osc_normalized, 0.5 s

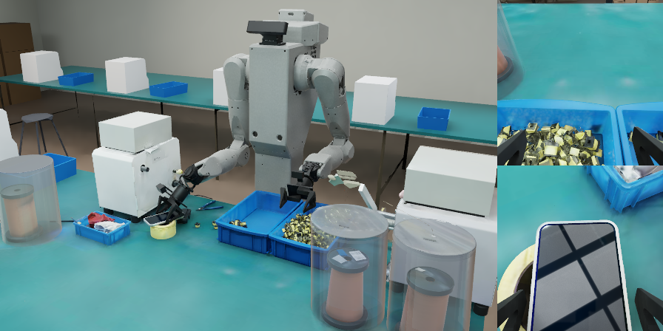R 559 -260 65, 64 -33 -70, -46 -89 -1, 89. L 451 263 177, 93 4 -36, 3 -100 -2, 89. Camera 1926 870 923, -83 -44 -34, -47 88 0

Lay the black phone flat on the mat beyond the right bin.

[0.001, 0.002, -0.004, 0.007, 0.003, -0.002, 0.22, 0.000, 0.000, 0.000, 0.000, 0.000, 0.000, -0.98]
